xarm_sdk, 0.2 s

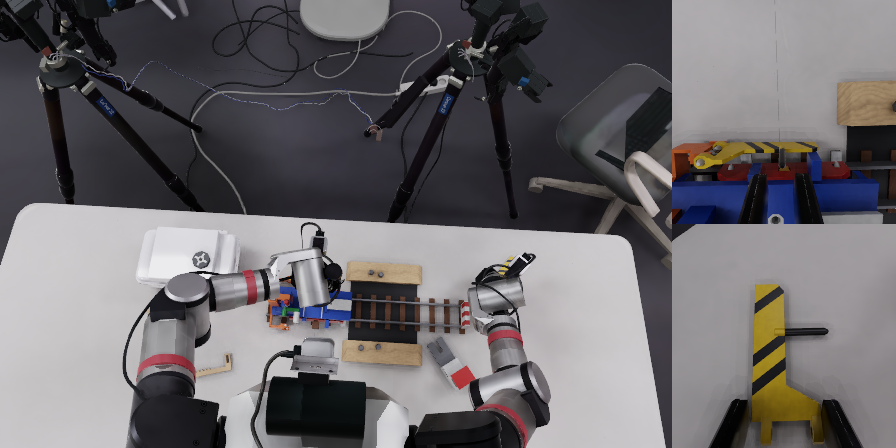R 412 -451 15, 35 -31 -88, -66 -75 0, 49. L 386 40 101, 25 -1 -97, -5 -100 0, 16. Camera 46 -34 1358, 37 2 -93, 5 -100 -1
right.set_servo_cartesian([411.6, -450.5, 15.4, 179.9, -28.1, -40.9])
right.set_gripper_position(478)
left.set_servo_cartesian([385.7, 40.1, 101.4, -179.9, -14.4, -3.0])
left.set_gripper_position(156)

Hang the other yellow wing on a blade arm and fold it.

right.set_servo_cartesian([411.9, -450.5, 27.0, 179.9, -28.0, -40.9])
right.set_gripper_position(58)
left.set_servo_cartesian([358.6, 31.3, 119.3, -187.2, -14.0, 8.6])
left.set_gripper_position(158)
